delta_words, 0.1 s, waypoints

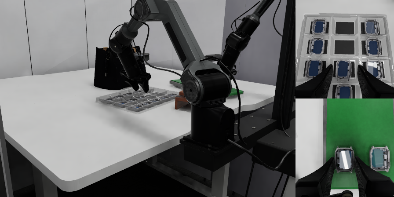R 289 258 1124, -21 90 38, 87 -1 50, 37. L -25 252 1075, 33 86 39, 76 0 -64, 45. Camera 302, 0 27 96, 100 0 0

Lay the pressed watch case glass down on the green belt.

R tipaway 1 tipright 1 close 6 L left 2 down 3 near 1 ccw 1 tipleft 1 close 1
